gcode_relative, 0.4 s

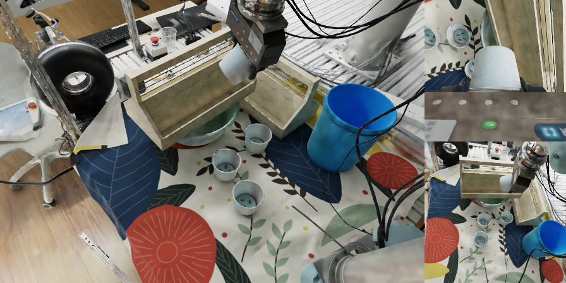R 497 -7 321, 19 -2 -98, 95 -24 19, 80. Camera 130 399 705, 47 -40 -79, -63 -77 1

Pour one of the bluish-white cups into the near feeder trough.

G91 G1 X-24.5 Y5.9 Z-63.8 A-4.2 B7.5 C-3.2 S38.6
